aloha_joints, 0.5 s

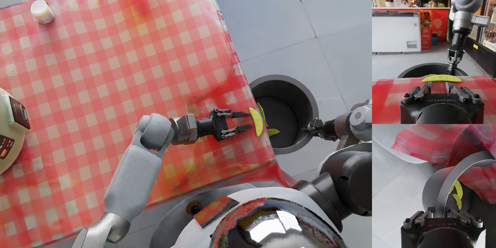R joints -144 13 36 106 -47 0 -6, 122 -417 -95, 29 19 -94, 78 52 34, 19. L joints 45 -79 31 -71 -8 -2 54, 240 -262 7, -33 -87 -36, -94 35 0, 32. Camera 103 49 1256, 18 -12 -98, -56 -83 0
[0.788, -1.374, 0.545, -1.247, -0.132, -0.036, 0.947, 0.31, -2.510, 0.231, 0.621, 1.847, -0.816, -0.007, -0.106, 0.19]

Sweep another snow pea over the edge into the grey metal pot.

[0.713, -1.476, 0.620, -1.122, -0.155, -0.052, 0.955, 0.30, -2.510, 0.231, 0.621, 1.847, -0.816, -0.007, -0.106, 0.00]
